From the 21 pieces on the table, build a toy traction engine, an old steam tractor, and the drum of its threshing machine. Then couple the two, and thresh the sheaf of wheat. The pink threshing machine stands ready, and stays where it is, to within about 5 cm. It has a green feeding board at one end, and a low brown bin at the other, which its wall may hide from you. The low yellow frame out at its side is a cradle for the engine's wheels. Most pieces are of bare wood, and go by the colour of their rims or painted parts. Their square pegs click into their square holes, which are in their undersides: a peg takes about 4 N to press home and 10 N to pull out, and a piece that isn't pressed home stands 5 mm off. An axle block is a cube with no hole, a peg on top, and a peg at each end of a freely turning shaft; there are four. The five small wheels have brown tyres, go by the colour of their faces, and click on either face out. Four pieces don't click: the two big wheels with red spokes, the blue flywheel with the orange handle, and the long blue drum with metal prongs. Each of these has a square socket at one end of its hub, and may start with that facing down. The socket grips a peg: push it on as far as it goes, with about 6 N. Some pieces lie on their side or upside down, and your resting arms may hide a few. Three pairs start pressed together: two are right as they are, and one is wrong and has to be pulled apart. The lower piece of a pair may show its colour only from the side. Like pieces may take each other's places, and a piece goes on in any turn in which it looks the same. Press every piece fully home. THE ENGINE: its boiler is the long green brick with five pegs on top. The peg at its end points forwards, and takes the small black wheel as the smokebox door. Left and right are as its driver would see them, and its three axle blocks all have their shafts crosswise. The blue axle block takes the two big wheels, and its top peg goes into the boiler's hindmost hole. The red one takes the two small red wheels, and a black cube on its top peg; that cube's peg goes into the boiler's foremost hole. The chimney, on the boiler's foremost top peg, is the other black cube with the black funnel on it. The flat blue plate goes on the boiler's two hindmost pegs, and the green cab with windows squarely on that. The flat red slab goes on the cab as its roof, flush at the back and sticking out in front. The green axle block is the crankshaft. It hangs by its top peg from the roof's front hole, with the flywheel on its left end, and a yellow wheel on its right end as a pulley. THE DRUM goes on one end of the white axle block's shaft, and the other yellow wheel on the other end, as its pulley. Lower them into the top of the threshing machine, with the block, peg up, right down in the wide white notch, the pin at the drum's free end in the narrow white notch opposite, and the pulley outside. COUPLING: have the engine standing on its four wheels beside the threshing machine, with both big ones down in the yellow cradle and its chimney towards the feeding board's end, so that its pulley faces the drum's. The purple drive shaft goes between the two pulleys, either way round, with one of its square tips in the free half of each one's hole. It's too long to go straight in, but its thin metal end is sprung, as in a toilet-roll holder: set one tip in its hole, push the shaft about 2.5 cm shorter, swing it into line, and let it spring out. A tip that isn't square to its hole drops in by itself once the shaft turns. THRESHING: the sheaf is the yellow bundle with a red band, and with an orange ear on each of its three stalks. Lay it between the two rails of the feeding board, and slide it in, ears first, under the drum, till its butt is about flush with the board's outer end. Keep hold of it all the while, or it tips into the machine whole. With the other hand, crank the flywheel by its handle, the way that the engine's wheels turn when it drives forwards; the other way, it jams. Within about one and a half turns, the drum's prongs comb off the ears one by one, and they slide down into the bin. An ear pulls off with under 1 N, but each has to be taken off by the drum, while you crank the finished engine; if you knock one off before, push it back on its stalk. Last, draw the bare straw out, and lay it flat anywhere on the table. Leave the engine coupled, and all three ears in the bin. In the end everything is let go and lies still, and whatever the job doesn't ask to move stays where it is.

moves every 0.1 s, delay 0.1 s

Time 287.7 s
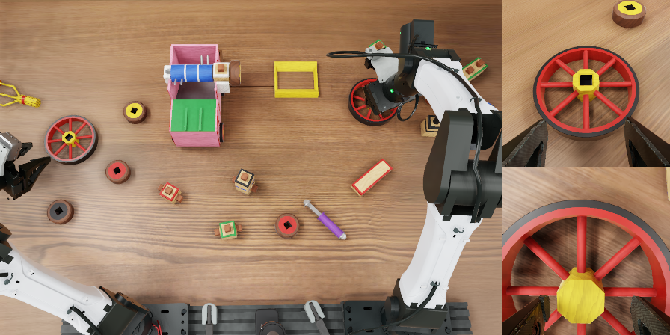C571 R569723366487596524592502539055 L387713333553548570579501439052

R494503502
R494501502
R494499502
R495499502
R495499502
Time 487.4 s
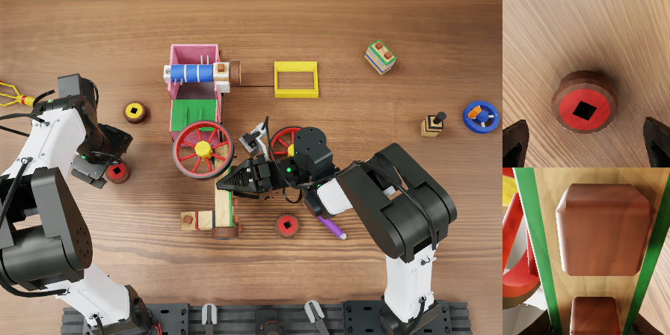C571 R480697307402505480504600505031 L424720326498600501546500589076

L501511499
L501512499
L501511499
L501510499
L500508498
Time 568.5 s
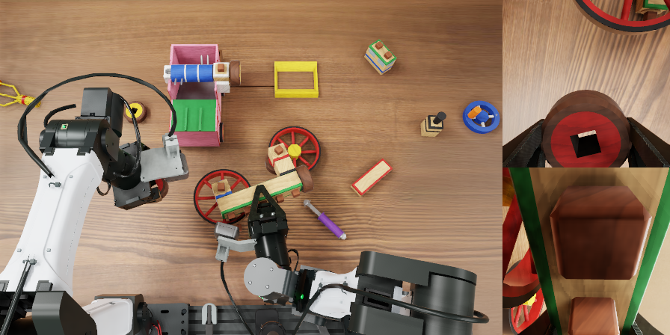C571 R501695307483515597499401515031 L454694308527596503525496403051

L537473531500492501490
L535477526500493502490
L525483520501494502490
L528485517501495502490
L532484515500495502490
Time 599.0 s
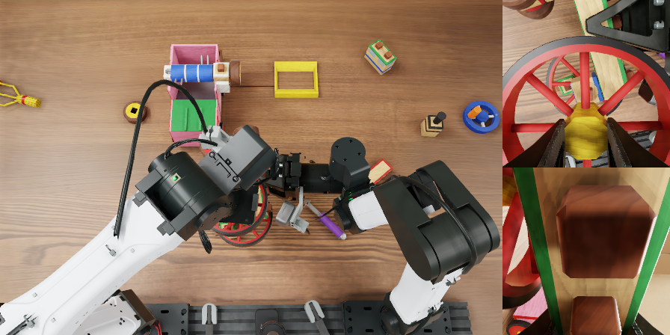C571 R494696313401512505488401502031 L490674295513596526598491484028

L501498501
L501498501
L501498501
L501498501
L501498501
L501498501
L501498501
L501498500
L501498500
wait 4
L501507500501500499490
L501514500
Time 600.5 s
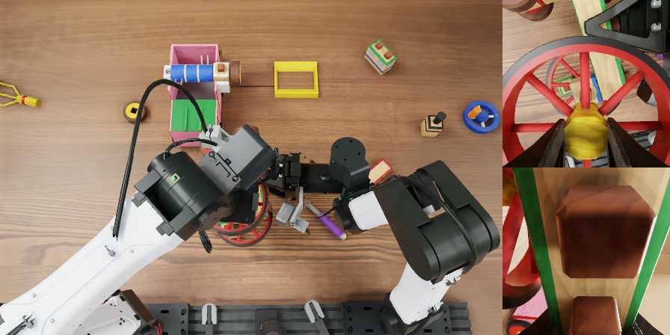C571 R494696313401512505488401502031 L491673296514595527598490484028

L499521497
L495528494497500504490
L496528495497500504490
L495526495497500504490
L494520495497499503490
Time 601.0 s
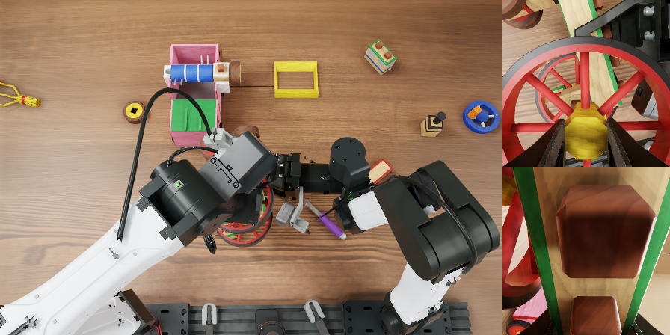C571 R494696313401512505488401502031 L493677297518594529598487483028

L494519495497499503490
L495518495498499503490
L494518494497500504490
L494517494497500504490
L494517495497500503490
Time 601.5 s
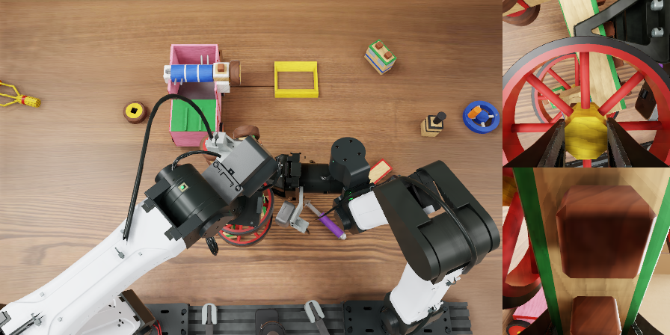C571 R494696313401512505488401502031 L493680297517594529598487483028

L494517495497500503490
L493517495497500503490
L494515495498500503490
L494514495497500503490
L494514495497500504490
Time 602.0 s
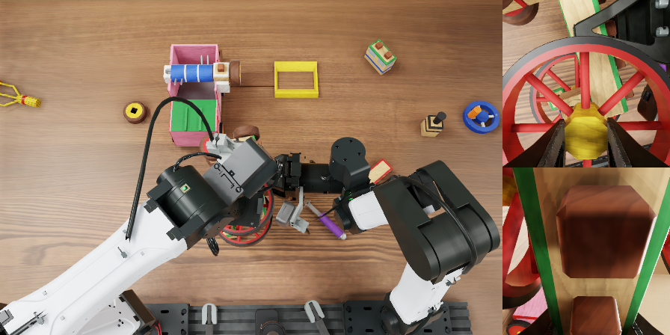C571 R494696313401512505488401502031 L493682297518594529598487483028

L494514495497500504490
L494514495497500503490
L494515495497500503490
L494515495497500504490
L493515495497500504490
L495511496498500503490
L497508497
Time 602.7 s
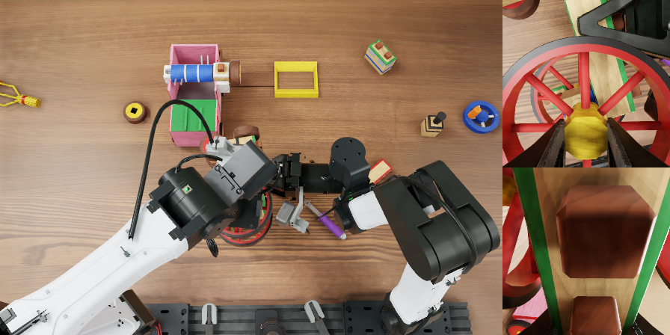C571 R494696313401512505488401502031 L493684296516595528598488483028

L498505498
L498505499
L498503499
L499502500
hold
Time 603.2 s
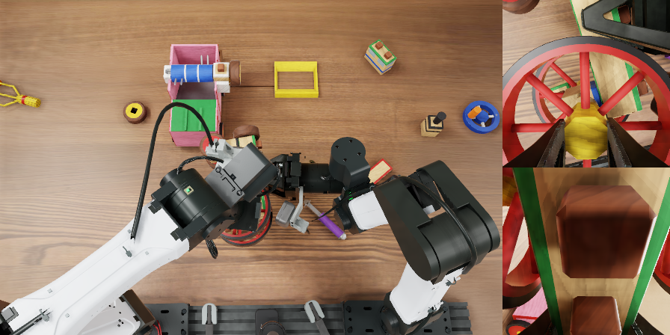C571 R494696313401512505488401502031 L492686296515595527598489483028

hold
hold
L499501500
L498501500
L498502500
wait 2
L499500501
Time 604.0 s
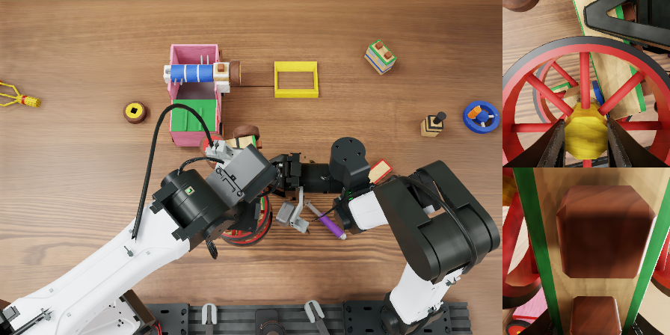C571 R494696313401512505488401502031 L492686295514595527598490484028

L499501501
hold
L500501499
hold
hold
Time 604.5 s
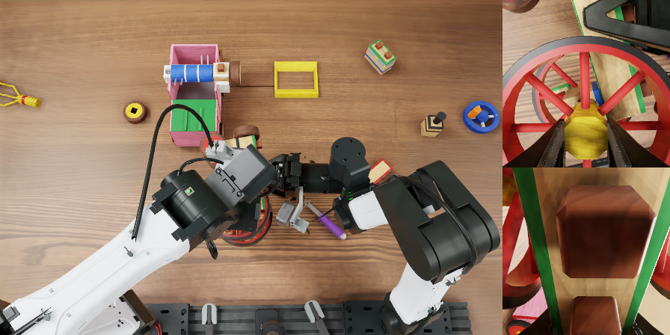C571 R494696313401512505488401502031 L492687296515595527598490483028

L500502500
hold
L500502499
L500502499
L500503499
L500503499
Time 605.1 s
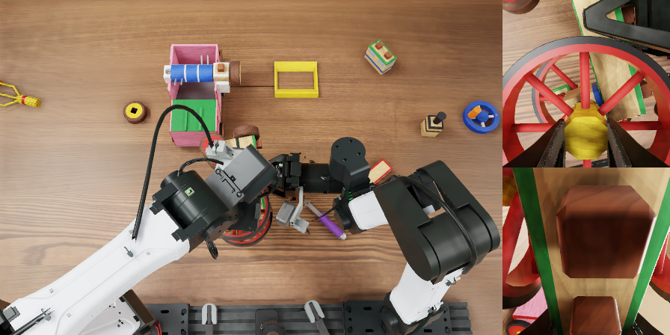C571 R494696313401512505488401501031 L492687296515595528598490484028

L500503499
L500503499
L500503499
L500502499
L500502499
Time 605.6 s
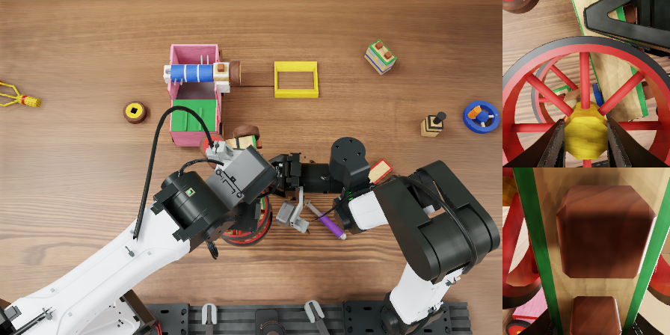C571 R494696313401512505488401501031 L492688296515595528598490484028

L500502499
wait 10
R499495499500499501490 L500508496498500501490
R498491500500498502490 L499515494496500502490
R498486500500498503490 L498519492494501503490
R497481500500497504490 L496520489492501505490
R497481500499497504490 L496518490493501505490
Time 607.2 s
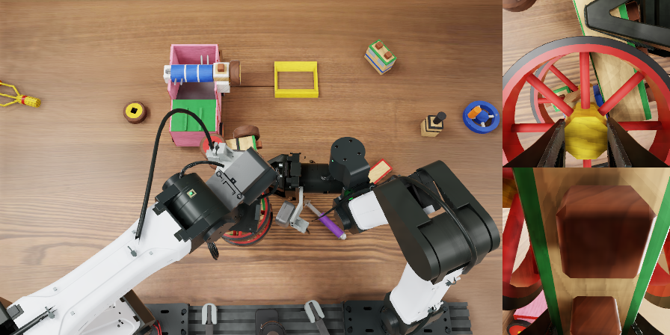C571 R494696313401513505487401501031 L492689296515595528598489484028

R497481500499497504490 L496517491493501504490
R497481500499497504490 L497517491493501504490
R497481500499497504490 L496518490493501505490
R497481500499497504490 L496518490493501504490
R498485500499498503490 L497514493495501504490
R498489500499498503490 L497511495496500503490
R499493500499499502490 L498511496496500503490
R499497499 L498509498497500503490
R499498499 L499510498497500503490
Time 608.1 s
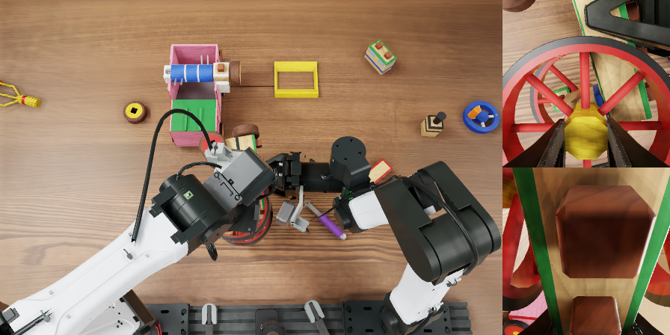C571 R494695314401512505488401501031 L492688296516594529598489484028

R500501499498500500490 L499507499498500503490
R500505499 L500505500498500502490
R501506499498500499490 L500504501
R501506499 L500504501
R501505499 L501504501
R501505499 L501504500
R500505499 L501504500
R500505499 L501504500
R501505499 L501504500
R500504499 L501504500
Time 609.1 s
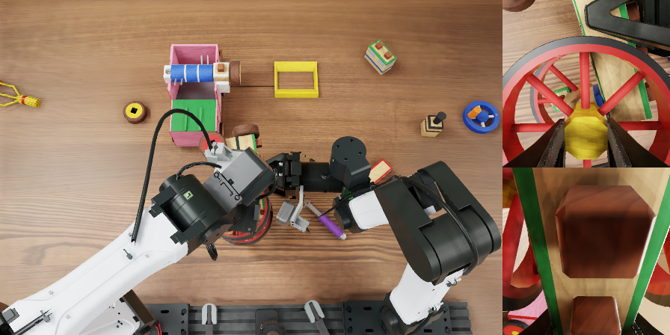C571 R494695314401512505488401500031 L492688296516594529598489484028

R500504499 L500503500
R500504499 L500503500
R500504499 L501503500
R500504499 L501503500
R500504499 L500503500
R500503499 L500503500
R500503499 L501503500
R500503499 L501503500
R500503499 L500503500
R500503499 L500503500
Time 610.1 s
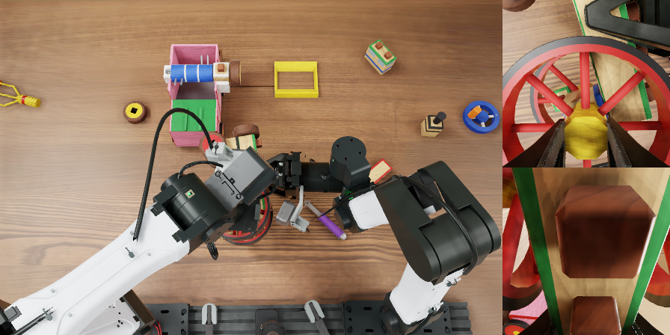C571 R494695314401512505488401501031 L492689296515595528598489484028

R500502499 L500502500
L500502499
hold
hold
L500501500500500500523
L500501500501500500523
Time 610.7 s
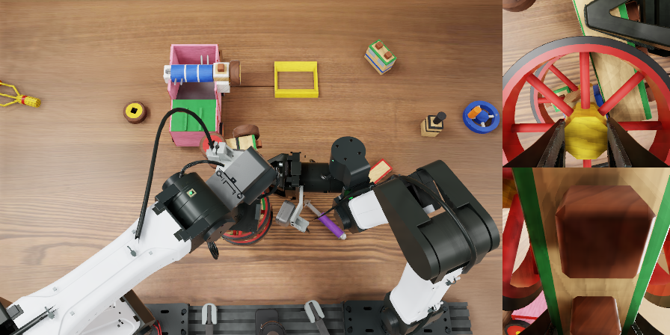C571 R494696314401512505488401501031 L492689296515595528598490484029

L500501500500500500519
hold
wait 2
R502502501492500498490 L499493499
R503503504485499497490 L498486498
R504501506480499496490 L496476498
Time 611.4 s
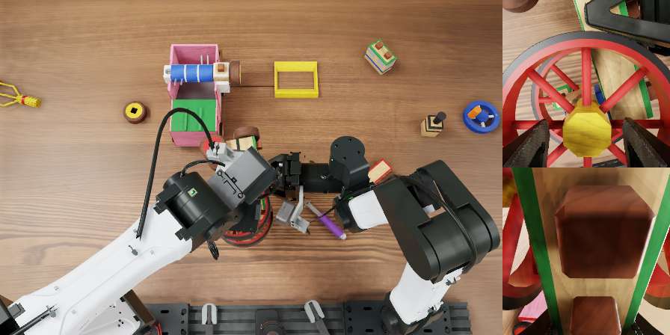C571 R494697313401514504486401509031 L491690295513596526598491484049

R505495510482501497490 L498464502504500496500
R505492511484502497490 L490458505505500495500
R505494510484503497490 L480455505505500495500
R505494511488503498490 L478459504505500495500
R506493511488503498490 L476461502506502494500
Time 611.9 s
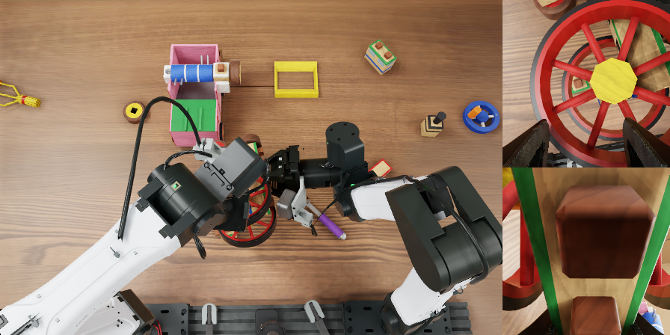C571 R495699314402521498480410539031 L485682294510597523599493486049

R506493509487503497490 L473462500506503495500
R505493508489503498490 L474464498506503495500
R505491509487503498490 L487470501507504494500
R505492507483503497490 L497477504507504494500
R506492506481504497490 L501481503506503495500
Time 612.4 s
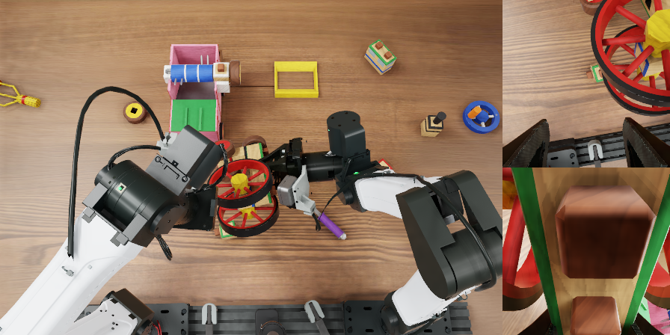C571 R497699316403525497478424561031 L475675293510597523599493486049

R506489506482504497490 L501482503506502496500
R506488506481504497490 L501482503506501496500
R506488506481504497490 L501482503506501496500
R506487505481504497490 L500485502505500496500
R506487504481505497490 L500491501503500498500
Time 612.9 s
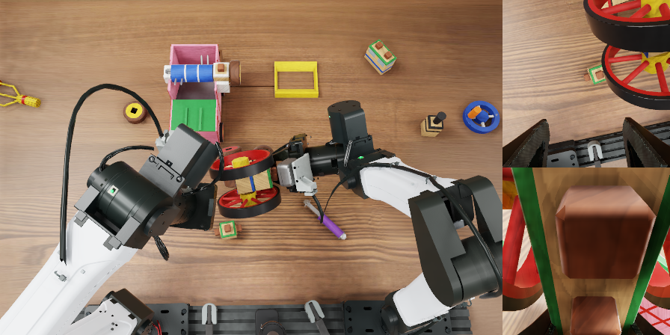C571 R500698317405530494479450584031 L475672293513596526598491484050

R506486504482505497490 L500496501
R507485505481506496490
R507486505481506495490
R507486505482506495490
R506486504483507495490
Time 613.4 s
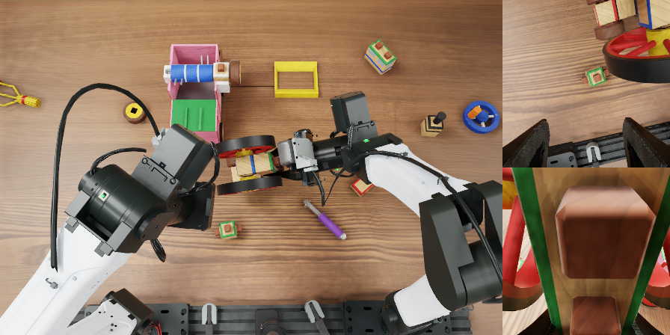C571 R502695317407535491484483597031 L475670294515595528598490484050

R506486504483507495490
R507486503482507494490
R507486503482507494490
R507486503482508494490
R507487502482508493490
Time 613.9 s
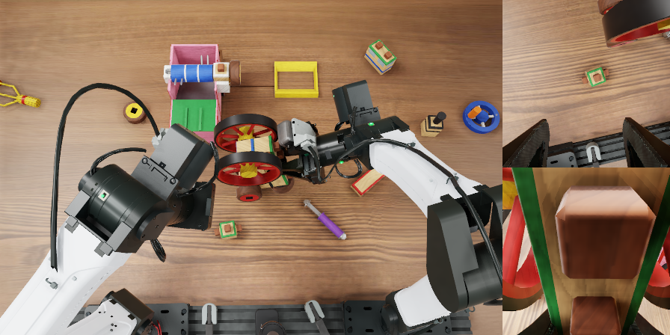C571 R504692317410542489495515599031 L475670294515595528598490484050

R507488501482508493490
R507488502483508492490
R508488501483508492490
R508490501483508491490
R506493502489505494490
